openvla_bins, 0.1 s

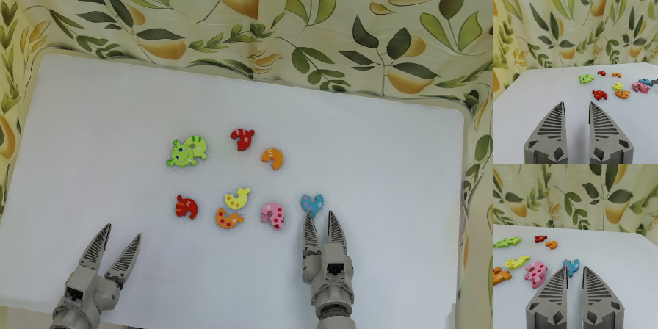R 160 118 1229, -1 -67 74, 100 -1 1, 39. L -261 150 1177, 27 -67 70, 95 29 -8, 59. Camera 1247, 0 -27 -96

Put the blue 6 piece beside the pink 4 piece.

128 127 123 128 128 128 87 128 128 128 128 128 128 129
